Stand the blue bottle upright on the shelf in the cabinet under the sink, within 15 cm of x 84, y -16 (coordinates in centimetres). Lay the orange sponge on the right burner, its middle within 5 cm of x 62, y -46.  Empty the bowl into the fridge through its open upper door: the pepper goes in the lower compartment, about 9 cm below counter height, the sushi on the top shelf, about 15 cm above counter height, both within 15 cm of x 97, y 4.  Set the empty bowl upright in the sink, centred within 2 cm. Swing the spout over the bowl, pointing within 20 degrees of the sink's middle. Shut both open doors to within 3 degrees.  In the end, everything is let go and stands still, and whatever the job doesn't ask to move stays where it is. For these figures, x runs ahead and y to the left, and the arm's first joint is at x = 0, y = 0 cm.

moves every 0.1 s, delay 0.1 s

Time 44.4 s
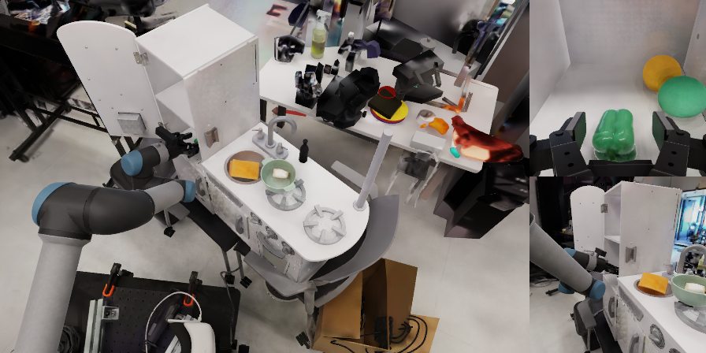C554 R427767484559538571577500436057

R499478496499503508500
R498466491498504513500
R498457485497506516500
R496452476496508519500
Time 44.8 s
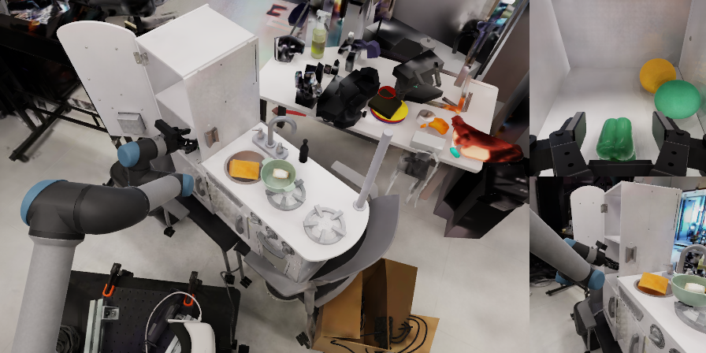C554 R426758482558546568574507433057

R495449466496510520500
R493450454495512521500
R491452444495514521500
R489456435494516521500
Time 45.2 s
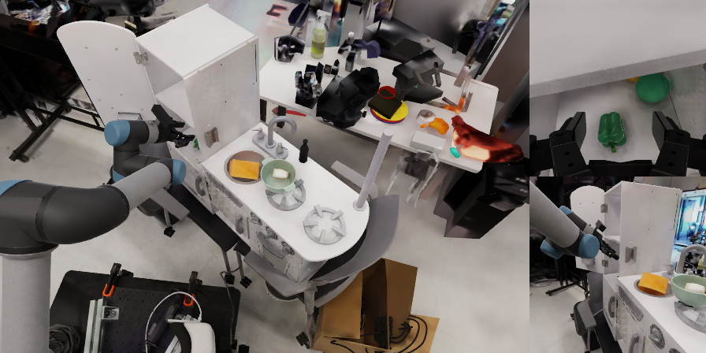C554 R424740469552564557561520423057

R487461430494517519500
R487467429494516517500
R487475432495515514500
R488481440495513512500
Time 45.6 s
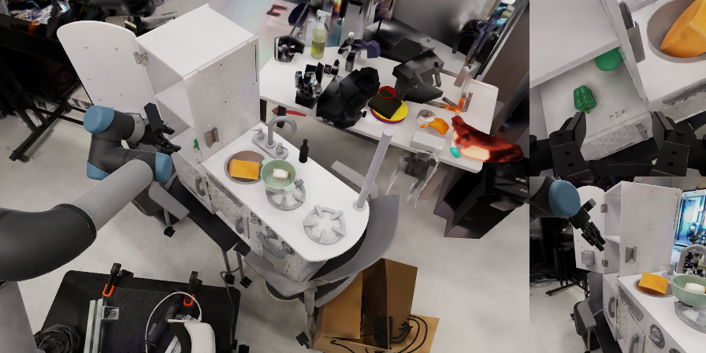C554 R420726444545579542539525411057

R490488453496511509500
R494493470497507506500
R498498486499503502500
R501501496
